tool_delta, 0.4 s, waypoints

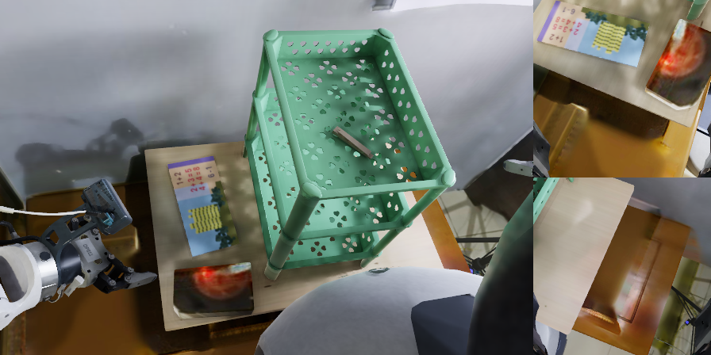R 556 599 458, -46 60 66, 82 0 57, 126. L -106 675 271, 66 54 53, 61 4 -79, 126. Camera 858, 13 85 51, 99 -15 0

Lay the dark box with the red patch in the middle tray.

L454565568448505526500
